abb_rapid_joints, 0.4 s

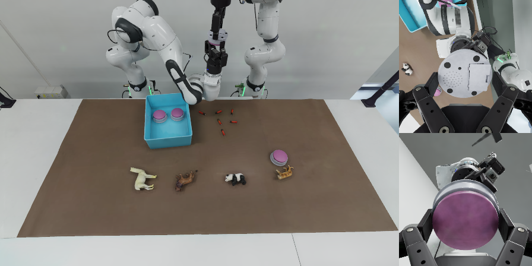R joints 29 26 30 -127 156 33 -137, 261 75 479, 1 0 100, 86 51 0, 79. L joints 10 -23 -45 -84 -19 66 70, 260 75 494, -5 1 -100, -96 28 5, 87. Camera 1052 -27 891, -58 3 -81, 2 100 2
T_ROB_R: MoveAbsJ [29.2,26.4,29.7,-126.9,156.0,32.9,-136.9], vmax, fine, tool0;
T_ROB_R: g_MoveTo 79.2;
T_ROB_L: MoveAbsJ [9.5,-23.0,-45.0,-84.3,-19.1,66.2,69.6], vmax, fine, tool0;
T_ROB_L: g_MoveTo 87.4;

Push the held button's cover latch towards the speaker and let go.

T_ROB_R: MoveAbsJ [29.2,26.4,29.7,-126.7,156.0,32.9,-136.8], vmax, fine, tool0;
T_ROB_R: g_MoveTo 39.5;
T_ROB_L: MoveAbsJ [9.3,-25.1,-43.1,-79.4,-19.8,62.7,67.9], vmax, fine, tool0;
T_ROB_L: g_MoveTo 85.1;
